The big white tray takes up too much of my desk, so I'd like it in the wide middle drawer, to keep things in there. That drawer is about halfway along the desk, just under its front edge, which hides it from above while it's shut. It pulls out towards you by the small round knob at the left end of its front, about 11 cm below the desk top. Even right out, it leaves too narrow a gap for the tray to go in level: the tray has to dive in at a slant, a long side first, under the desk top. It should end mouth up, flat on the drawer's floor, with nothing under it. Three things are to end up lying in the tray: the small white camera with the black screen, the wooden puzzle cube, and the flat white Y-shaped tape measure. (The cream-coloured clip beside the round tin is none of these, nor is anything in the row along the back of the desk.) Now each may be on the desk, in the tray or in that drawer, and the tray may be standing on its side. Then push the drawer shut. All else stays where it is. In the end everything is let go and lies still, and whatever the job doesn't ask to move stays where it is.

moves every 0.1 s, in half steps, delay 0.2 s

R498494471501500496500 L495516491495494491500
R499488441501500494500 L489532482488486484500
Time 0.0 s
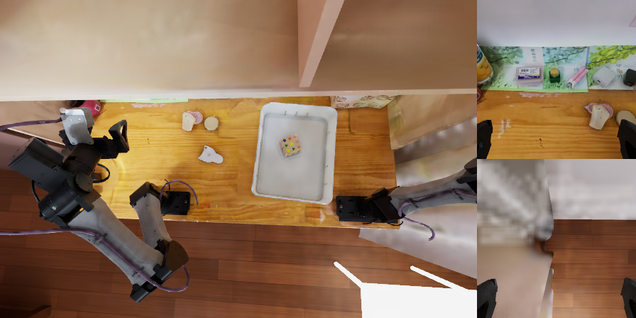C578 R660644312502588547600499498090 L403638300501551586600501499090

R491482416502498490500 L488544474485480477500
R478468407505496483500 L494548473486482473500
R465464413505490481500 L498548473486482471500
R456468420505488481500 L498542473489482470495
R455478426505488483500 L500538474491482470495
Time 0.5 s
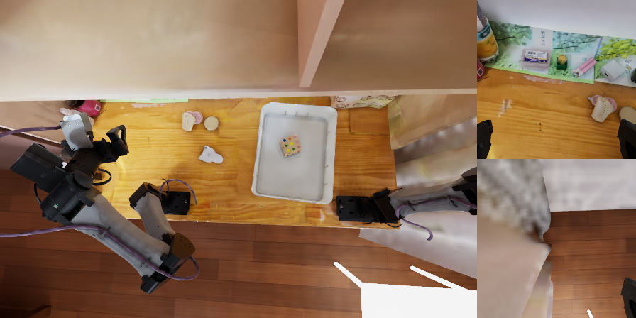C578 R661644299506589545600497493090 L399645297494558581599492512090

R449488427504488486500 L500538474493482470500
R442494434504486485500 L502538476492482472500
R434498441503484484500 L503536478492484472500
R428502446503484484500 L503532480494484473500
R426506456503482484500 L499532480494480473500
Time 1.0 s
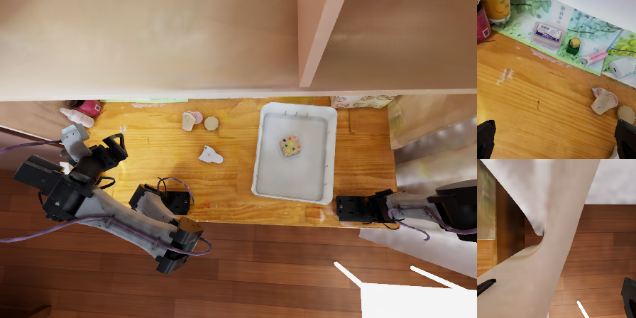C578 R653643282513588545599488495090 L396652291490565575592478531085

R421516463502482486500 L500532478494480473500
R418522471502482486500 L501530478496480473500
R418528481502482488495 L500528478496480473495
R421532487502480490495 L501526480496480473495
R422538494501480492500 L503526482498480475500
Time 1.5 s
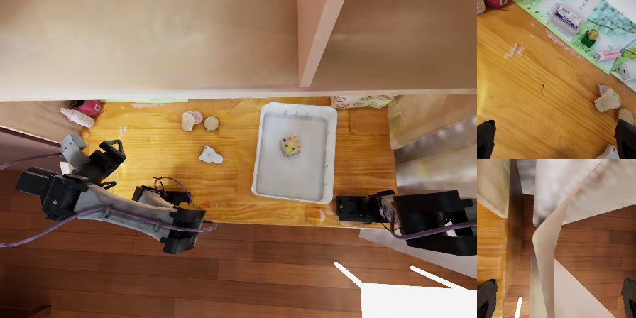C578 R638647272517588545598480502089 L393658286487571569581467549084

R423544500501478496500 L501524480498478475500
R424546506500478498500 L500526478498476475500
R425548510500478500500 L498524475496476473500
R425550514498476502500 L500526476496476473500
R425552514497476506500 L500526474496476475500
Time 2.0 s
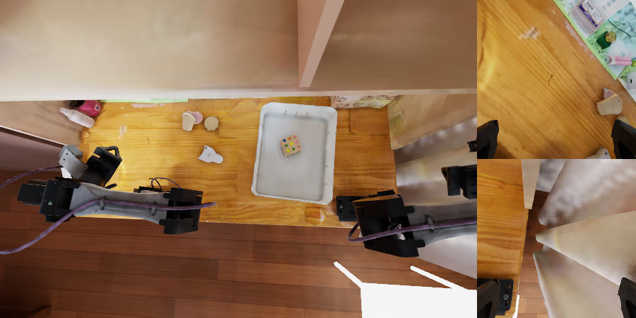C578 R623656270515588545597477512085 L390663281485575564565459564081

R427552513495476507500 L500526472494476475500
R427552511492478511495 L499530465495472471500
R425552510490478513495 L498532459493468467500
R424546508486478514500 L499536453493464465494
R424544508482478513500 L503534454493464465494
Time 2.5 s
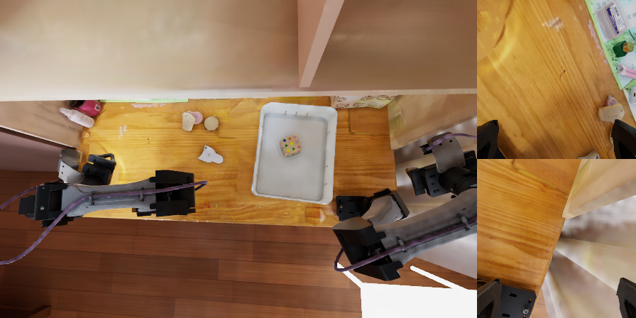C578 R607667273503590544593481532082 L386667275484579559544453576081

R428536505480480513500 L508534453496464463495
R435530504478484511500 L510532451496464461500
R439520502479488507500 L512532449498464459500
R441516503477488504500 L514532448498464459500
R439512502475490502495 L518532448500464460500
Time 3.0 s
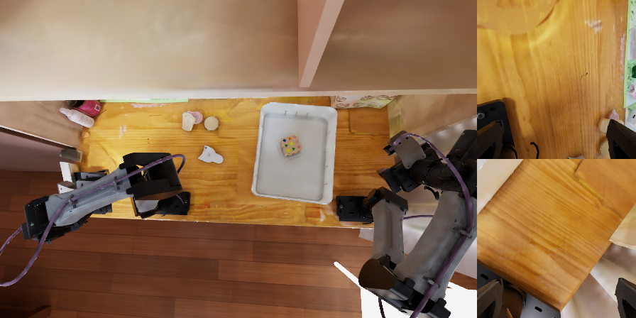C578 R591674276486594532582493557081 L383674264485585551510450586073

R439508502476492498495 L523532447500464460500
R435502502481490493500 L525532445503462458495
R433494503485490492500 L527534446503462458495
R429486503490492488500 L529536444504462460495
R423484502492492487500 L531538444505464458500
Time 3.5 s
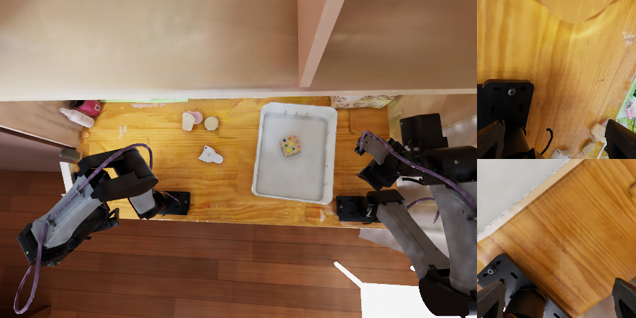C578 R576677275481597513568503574076 L383680251494587548474452584070

R422484496496492487500 L533540443507462459500
R423486490498494488500 L537542443507464459500
R424486482502494488495 L536540449506466462500
R423488478504492486495 L537538457506470464500
R425488476504492488500 L534532463505474468500
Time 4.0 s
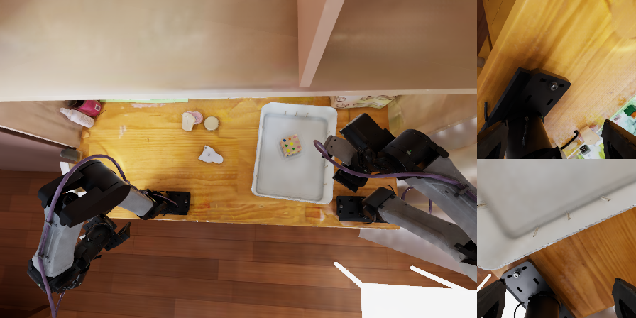C578 R559676273490599502554504584075 L387689238502586551442459571067

R428492470506492489500 L534532467507474471495
R430494467506492489500 L533532469507476471495
R431496461506488489500 L533534471506476473500
R432500459506488487500 L533534473506476473500
R434506455508486485500 L533536473506476473500
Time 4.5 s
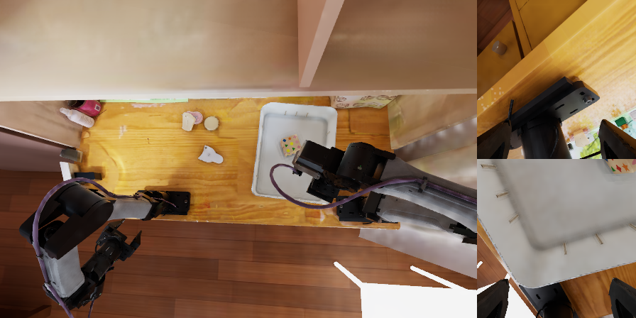C578 R542676265498600501542500591072 L393697229507584554424469558062

R437508453508484485500 L533536473506476473500
R438516456507482483495 L532540475506474473500
R438522460505478481495 L533542473506474473500
R447524465505480481500 L532538479506476475500
R465540478503482480500 L534548479506474473495
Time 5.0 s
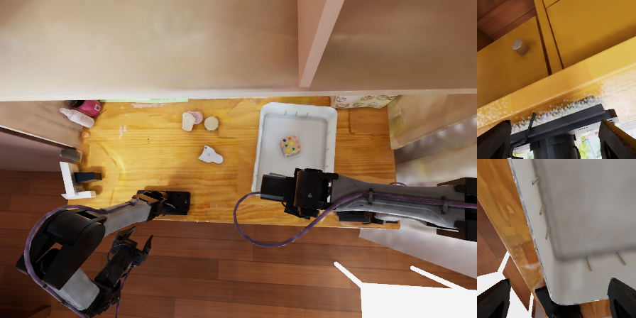C578 R528680255508600503528495596069 L398707224510581558412479544062

R481552493501484482500 L537556482507472471495
R494538501502488486500 L539568486509470469495
R499520504501490492500 L536568490507470469500
R506504503503492496500 L532562493507472471500
R508498501503494496500 L523538494503480478500
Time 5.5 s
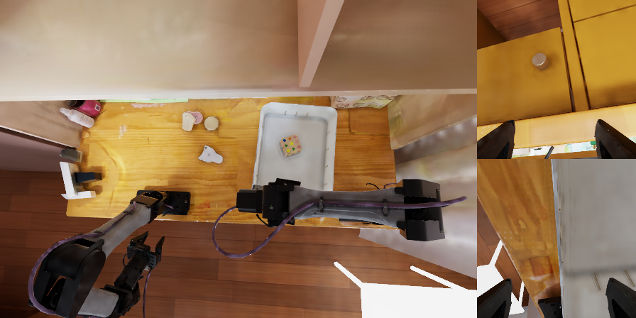C578 R521689251519598504518493598068 L404720220511577563404492526056

R510498502503494494500 L517528505503486484500
R510498502503494494500 L516520517504492488500
R510498502503494494500 L514520527508494489500
R510498502503496494500 L514518537512494490500
R512498502503496494500 L515512535513494492500
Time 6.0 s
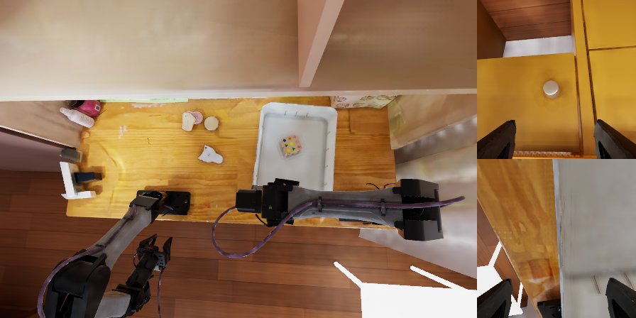C578 R520689251518598504517493598068 L407730217511578562401501516056

R510498502503496494500 L513508532511496492500
R510498502503496494500 L514502529511496492500
R510498502503496494500 L511500532513498494500
R510498502503496494500 L511500534513498494500
R510498502503496494500 L512500536513498494500
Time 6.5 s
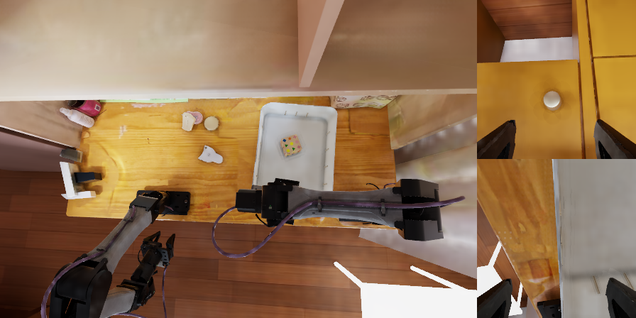C578 R520689251518598504517492598068 L408734219511577562401503514056

R510498500501496494500 L511496534513498494500
R510498500501496496500 L509492530513498494500
R508498499 L510488528513498494500
R508500499 L510486528515498494500
R508500499 L509486530515498494500
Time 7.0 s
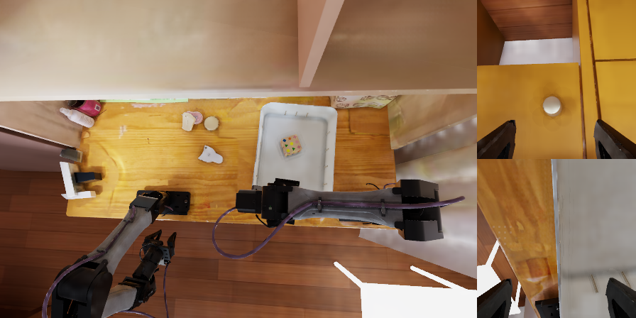C578 R520689251519598505516491598068 L408736220511578562401503514056

R508500499 L510486528515498494500
R508500499 L510486528515498494500
R508500499 L510486528515498494500
R506498499 L510486528515498494500
R506498499 L510486528515498494500
R504498499 L508484528513500494500
L506486523513500496500
L503488517509500497500
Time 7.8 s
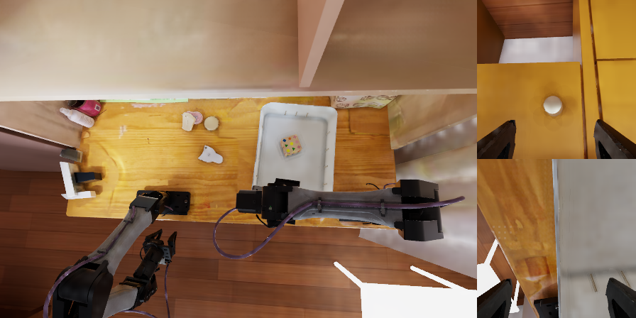C578 R521689251519598506515491598068 L408736221511577563401504513056

L502490512506500499500
L502492511
L503492509
L501492508
L501492508
L501492508
L501492508
L501492508
L501492508
L501494506
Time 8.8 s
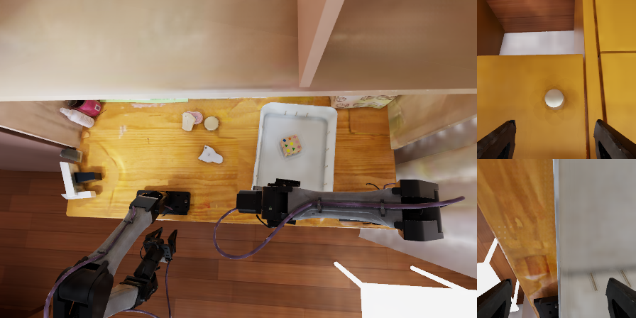C578 R521689251520598506515491598068 L409735223512575565401505513056

L499496504
hold
hold
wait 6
R504512499500498500481 L504514513
R509524497500496500481 L508526526
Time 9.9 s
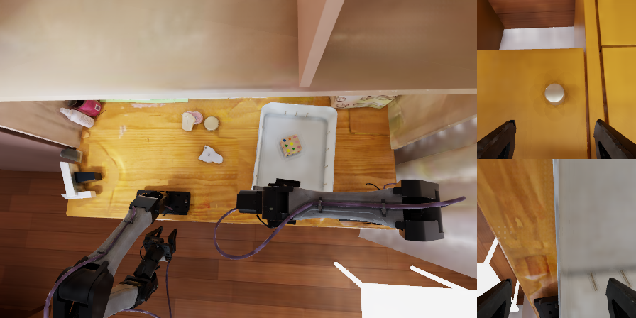C578 R521689251520598506515491598068 L409734224512573567401505513056

R510548500500496500471 L512546540498500500491
R504562503499498504481 L513562545496500501491
R495558505501498506490 L512562536492500501494
R485548506501500508500 L507554521489502502500
R477530504500500510500 L503544505485502504500
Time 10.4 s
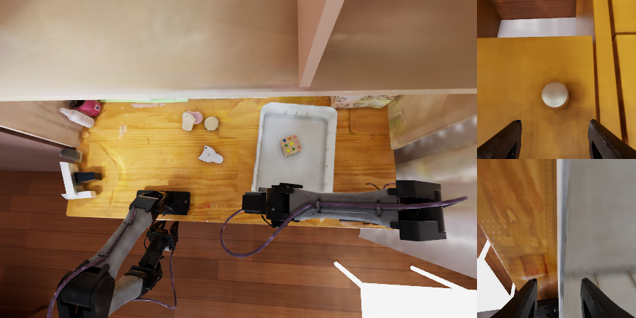C578 R527696251524597506513491599031 L411738234513570571401505513047

R479520505501500508500 L501534506489502502500
R483514505 L501526504491502503500
R487510504 L502518502
R489510504 L502512502498502502460
R491510505 L502508502500504502460
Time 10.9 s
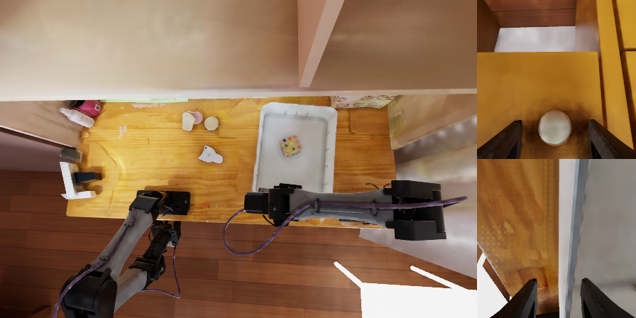C578 R525700251521598506513491599031 L411744236512574567401505512046

R491510505 L502508502500504502475
R491510503 L504508503500504500478
R493510503 L504508503500504500478
R493508503 L504508503500504500478
R493508503 L504508503
R491508503 L504508503
R491508503 L504508503
R493508503 L504508503
R491508503 L502508472
R491508503 L501508441
R491508503 L501506417
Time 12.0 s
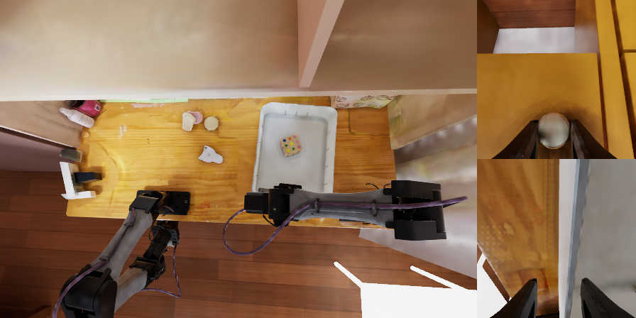C578 R525700251521598506513491599031 L411744236511574567401505512023

R493508503 L499506392495504503490
R493508503 L500506387493506505490
R493508503 L500508387493506505490
R493508503 L500508389493506505490
R493508503 L499508391493506505490
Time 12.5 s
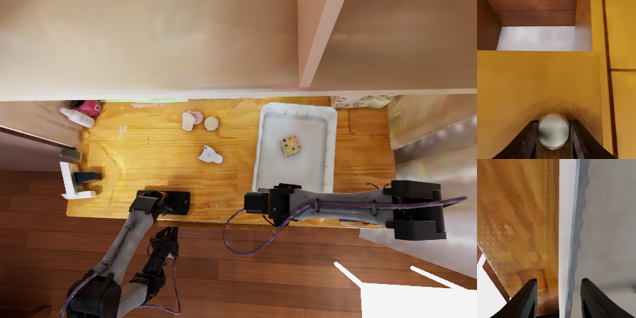C578 R525700251520598506513491599031 L411744223512571569401506511023

R495508503 L499508391491506505490
R495508503 L499508391493506505490
R497508504 L499510391491506505490
R497508504 L500510389491506505490
R497508504 L500510389491506505490
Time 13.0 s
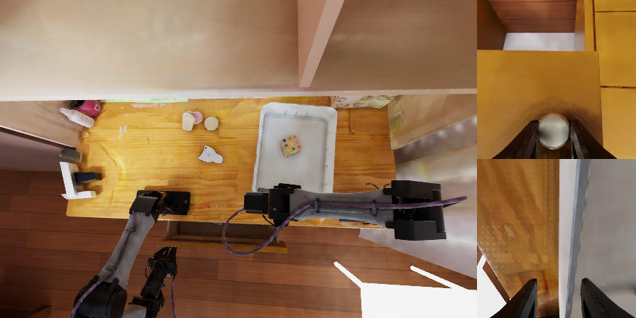C578 R525700251519598506513491599031 L410744205512570570401506511023

R497508504 L499510391491506505490
R497508504 L500510389491506505490
R498506502 L499512391491506505490
R500506500500500498470 L500512397491506505490
R500502500500500500470 L501512405491506505490
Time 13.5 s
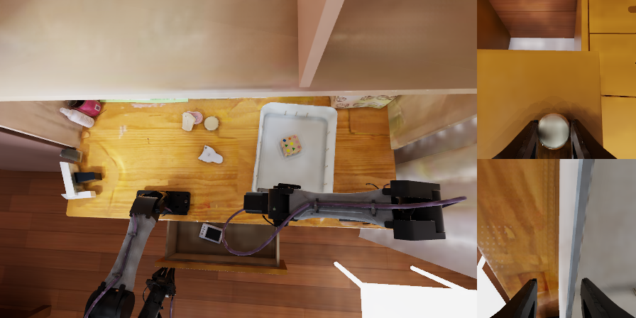C578 R524700251520598506513491599031 L409744187512570570401507511023

R498500500500500500488 L501514417491506505490
L500514425491506507490
L503514446491506507490
L503514458487508506490
L503516458480508509490
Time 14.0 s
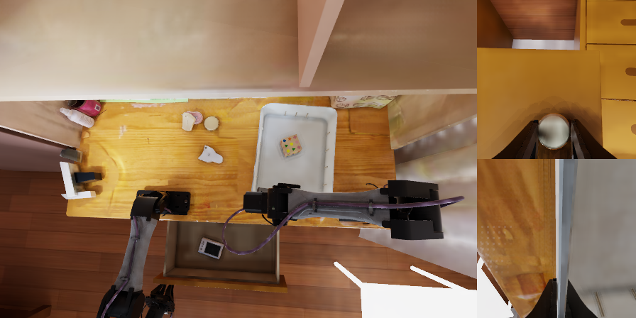C578 R524701251520598506513491599002 L409744174513568572401507510023

L501516456480508509490
L503516456480508509528
L503516456480508509528
L503516458481508507524
L502510474487504504500
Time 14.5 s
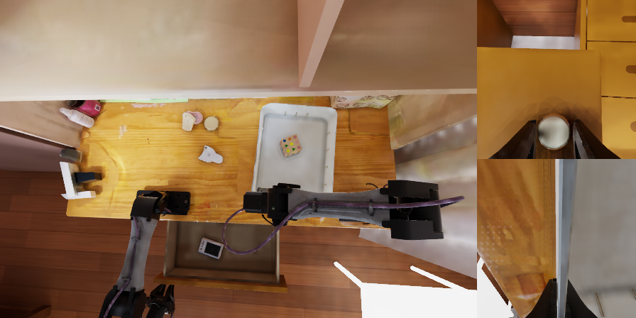C578 R524701251520598506513491599002 L409744173513568572401507511037

L501486480481504505500
L499466482473504506500
L491434478462508508500
L480410458450512510500
L478408458452514511500
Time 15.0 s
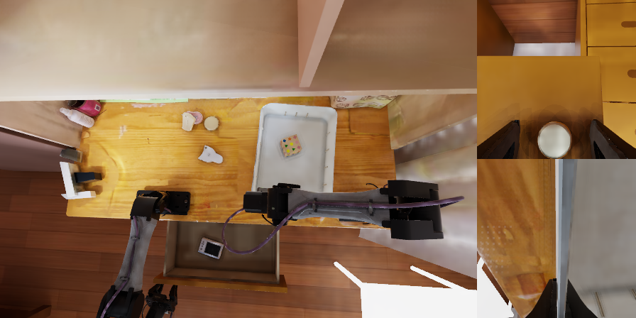C578 R524701251520598506513491599002 L409745174513570570401505513050

L461426467460524510500
L443442477466534511500
L432450493474544512500
L429444503478546513500
L434438506477546515500
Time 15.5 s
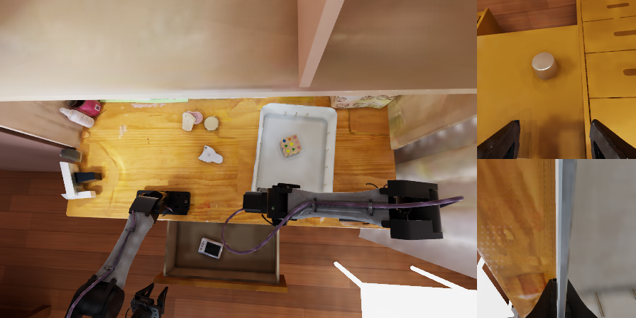C578 R524701251520598506513491599002 L404728174516583553403504523050

L440436509479546515500
L445438518481546515505
L446440524483548516505
L450444533485548516500
L452444537487548516500
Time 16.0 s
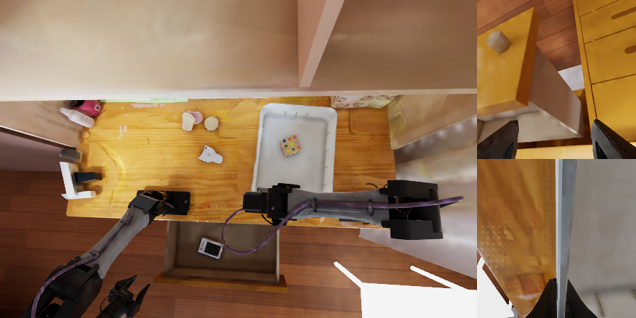C578 R524701251520598506513491599002 L392717181524587543413500549053

L455446539487546516500
L457448544489546518500
L462450551489546518500
L463452555491546519500
L467454557493546519500
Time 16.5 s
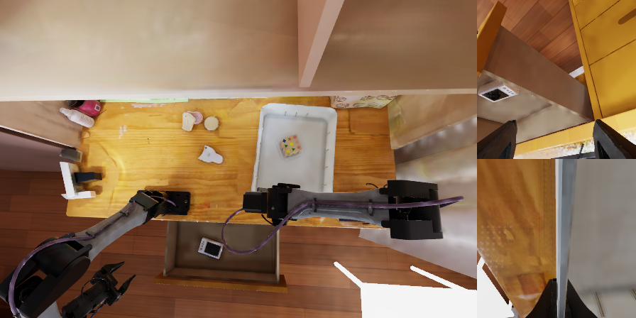C578 R524701251520598506513491599002 L385707194530589534431496572054

L468456560495548519500
L473460567497548518506
L476462573499548518506
L480464576499550518500
L482466578501550518500
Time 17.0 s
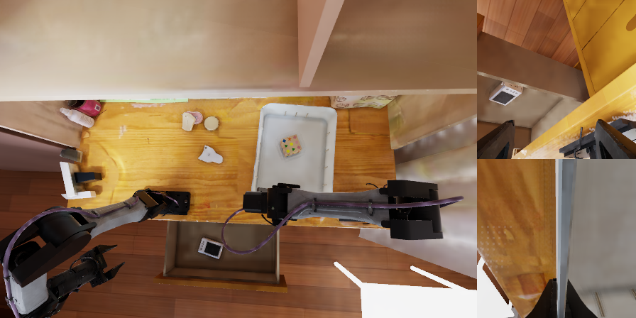C578 R524701251520598506513491599002 L381700206532592524453493588057

L483468578501550518500
L485470581501550518500
L489472583503552519500
L491472584503552519500
L491474582503552521505
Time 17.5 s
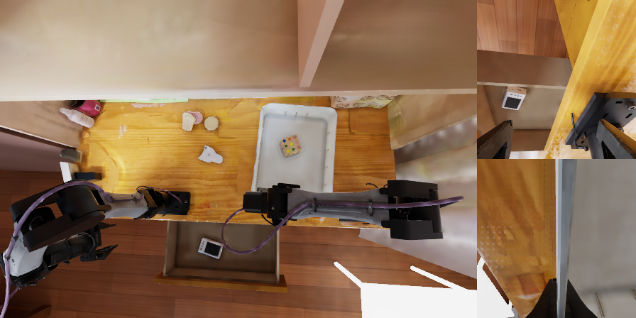C578 R524701251520598506513491599002 L379694224532594512488491599060

L491476580503552521505
L494476578503552521500
L494476578503552521500
L494474578505550521500
L493474580505548521500
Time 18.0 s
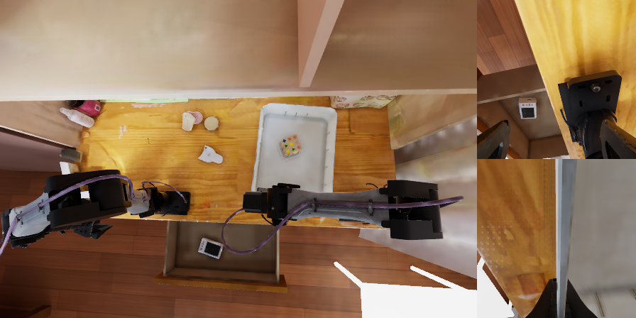C578 R524701251520598506513491599002 L380689241527596501526492596064

L495472582506546523500
L495468584508544526500
L494464578510538526505
L491464571510530524505
L486464563513522522500
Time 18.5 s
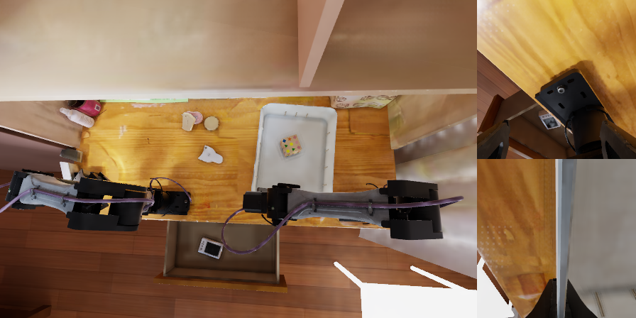C578 R524701251520598506513491599002 L381685255518598494558495581064

L482472548511512520500
L483474542513508518500
L484474538513508518500
L484472540513508518500
L484474540513508518500
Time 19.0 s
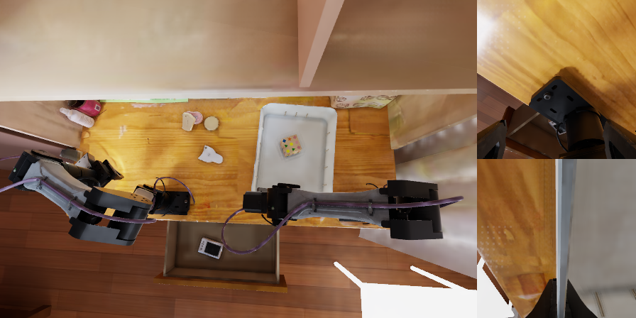C578 R524701251520598506513491599002 L383681264511599492573497569069

L484476538513506518500
L484476536514506516500
L482474536516506517500
L482474536516506517500
L483478532514504516500
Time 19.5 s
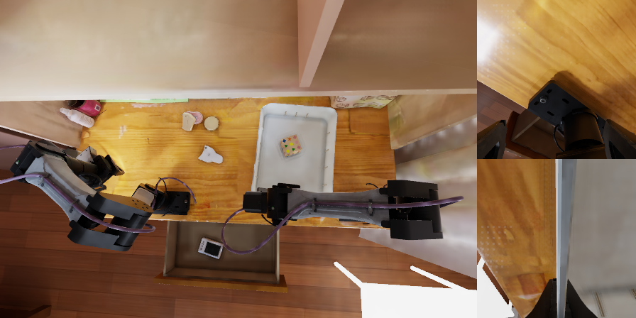C578 R524701251520598506513491599002 L384679267507599493577499564069

L482480525514502514500
L480482523514500514500
L480482521514500512500
L480482521514500514500
L480482521514500514500
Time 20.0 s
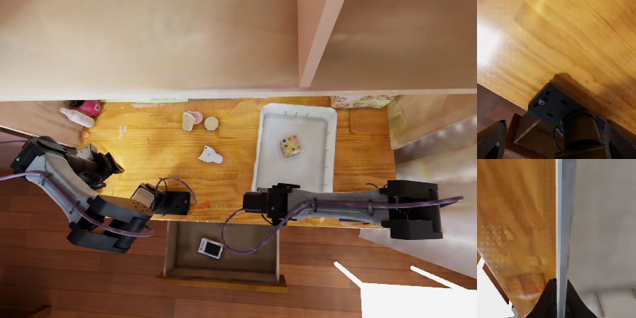C578 R524701251520598506513491599002 L384678269506600493578499562069

L478482523514500514500
L478484523512500512500
L478484521512500512500
L478484523512500512500
L478484521512500512500
L478484521512500512500
L478484523512500512500
L478484523512500512500
L478484523512500512500
L478484521512500512500
L478484521512500512500
L481488519512500512500
L483490518511500510500
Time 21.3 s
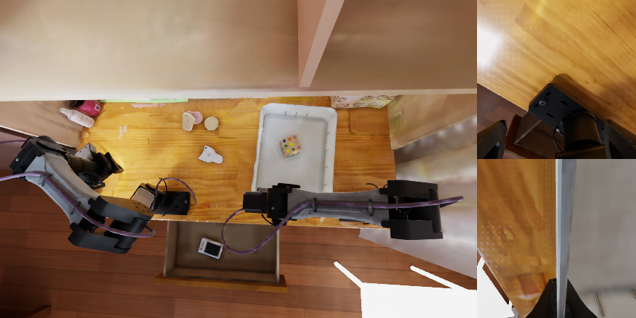C578 R524701251520598506513491599002 L384678269505600494578500562069

L483490518511500510500
L483490518511500510500
L483490518511500510500
L483490518511500510500
L485492516509500509500
L488494512507500507500
L493498507505500505500
L497498506
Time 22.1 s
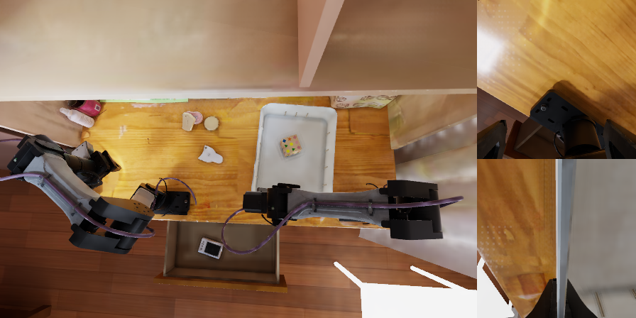C578 R524701251520598506513491599002 L382677271502600497578500562069

L497498504
hold
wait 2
L516504503496512501500
L536508506494522501500
L556516503488536500500
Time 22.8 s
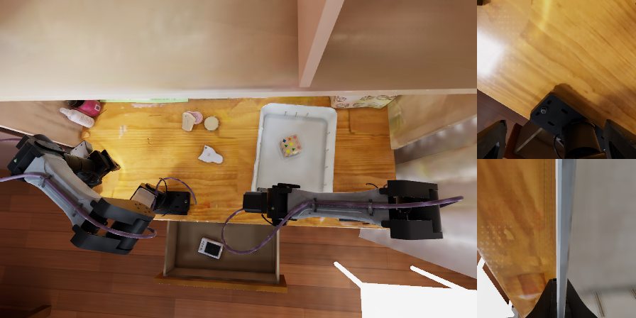C578 R524701251520598506513491599002 L382676272501600499579500562069

L572526493482542499500
L577534484478544499500
L574534481478544499500
L566534478480544501500
L562532478479544503500
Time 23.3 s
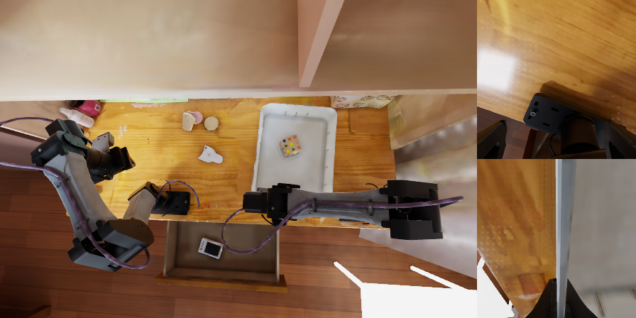C578 R524701251520598506513491599002 L394678275498600497593503536069

L561534475481544503505
L557532473483542503505
L553534470483542505500
L551532470485542506500
L552532468485542506500
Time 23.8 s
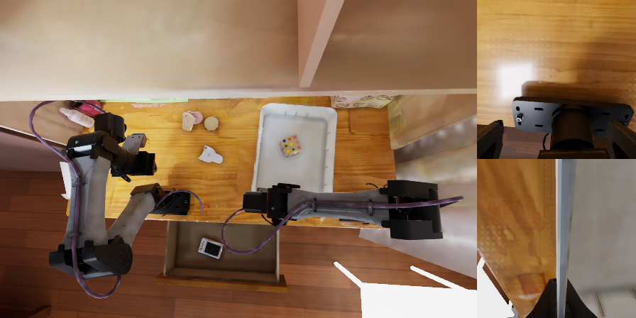C578 R524701251520598506513491599002 L408683275496600492600504499073

L549532469487540506500
L550532467489540506500
L550534465489540506500
L551534461491540507500
L549534459491540507500
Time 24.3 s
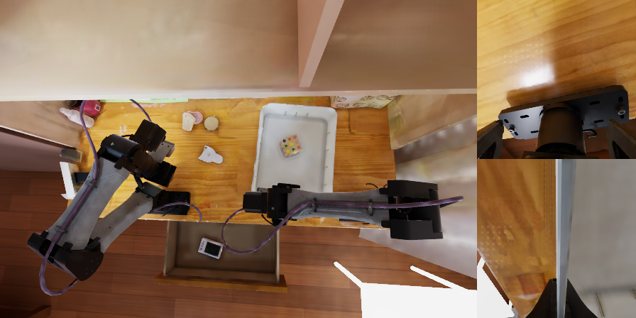C578 R524701251520598506513491599002 L420688271490599490592505462073

L548532453491540507505
L547532449491540507505
L544532442493540509500
L540534440493540509500
L535534433494540509500
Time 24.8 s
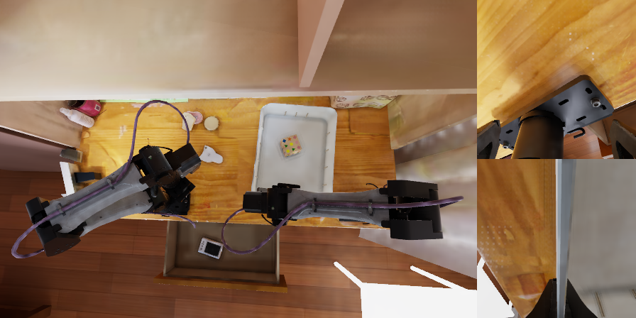C578 R524701251520598506513491599002 L433692262484598490572504431078

L532534428495540507500
L526534423497540508500
L524534423497538508500
L520534424499536508500
L522532423499536506500
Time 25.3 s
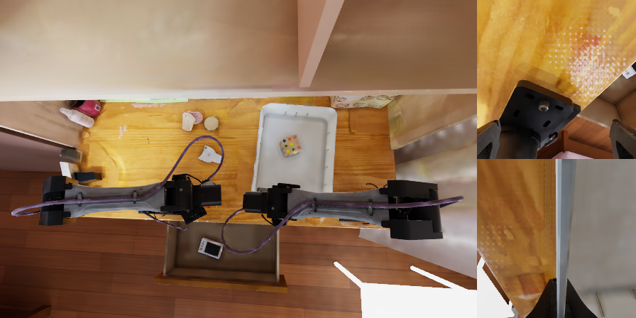C578 R524701251520598506513491599002 L442697248479597493543503410078

L523530421500536502505
L525530419498534500505
L519534420498534500500
L517536422500534500500
L513534431500530500500
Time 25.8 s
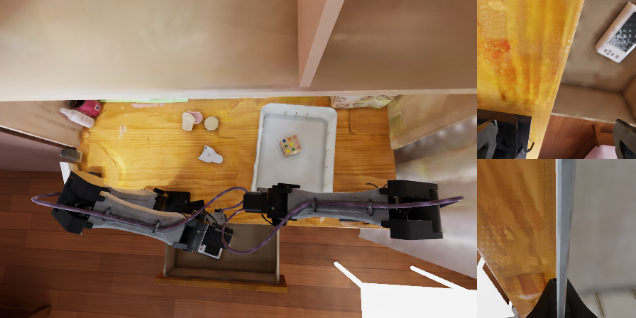C578 R524701251520598506513491599002 L446703233475597499517503401082

L513536431500528498500
L511540431498528498500
L511542431500530498500
L511550433500530498500
L511550441501528496500
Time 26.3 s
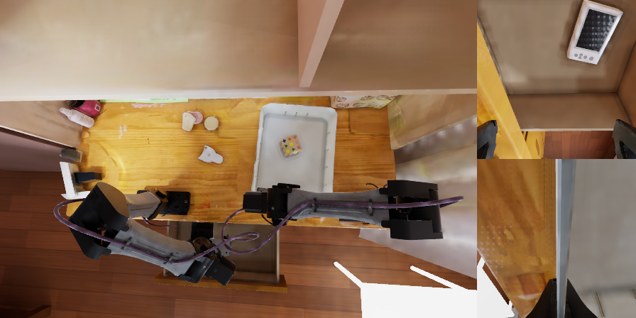C578 R524701251520598506513491599002 L449710215476597503491501400082

L510548453501526496500
L508542463501522496500
L507530479502516498500
L503532492502512498500
L498534502504508501500
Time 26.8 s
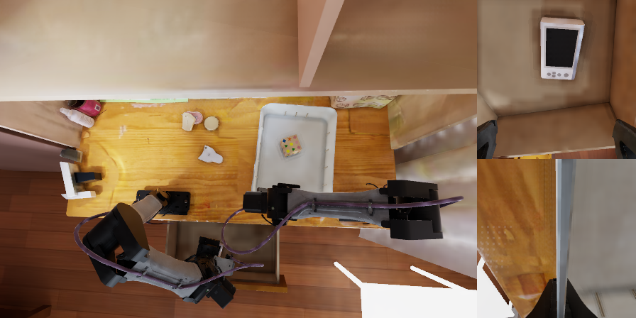C578 R524701251520598506513491599002 L451717203479598505476499403082

L493536507506508501500
L488536512508508503500
L487534516508506503500
L485534520508506503500
L482536522510506504500
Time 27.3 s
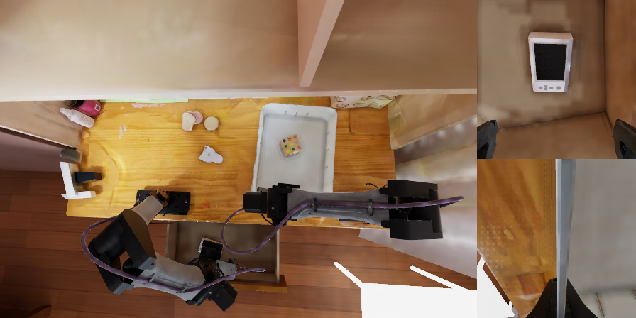C578 R524701251520598506513491599002 L453721200481598503474498404082

L482536523509506506500
L482530522509506506500
L482524523510506504500
L482518523510506504500
L480516525511506506500
